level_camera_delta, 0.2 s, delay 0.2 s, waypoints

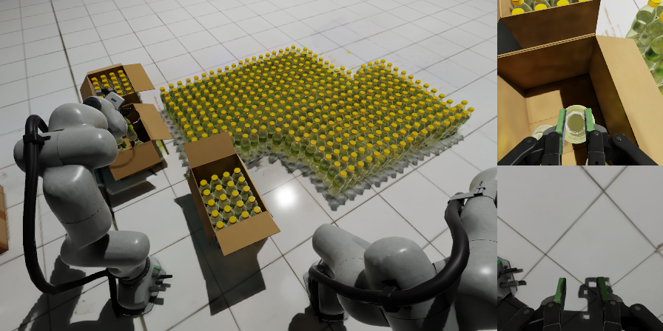R 721 773 283, 0 100 0, 97 0 -24, 41. L -651 851 938, -20 74 64, 95 0 30, 26. Camera 1104, 0 80 59, 100 0 0

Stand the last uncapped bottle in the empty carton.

R500500500500501500499 L501542495500502501474
